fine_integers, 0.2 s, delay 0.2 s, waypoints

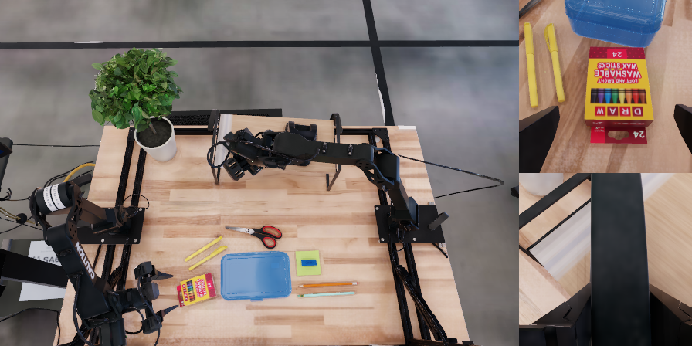R 176 51 192, 48 41 -78, 66 -75 0, 28. L -213 256 85, 22 -71 -67, -96 -29 0, 79. Camera -291 14 1051, 42 -1 -91, -1 -100 1
17592,5066,19237,-25868,-9709,-9157,2838,-21348,25628,8487,20122,-14832,8880,7877

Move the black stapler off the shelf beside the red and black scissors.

15184,4590,19496,-25189,-10794,-8906,1020,-21303,25639,8440,20046,-14908,8857,7980
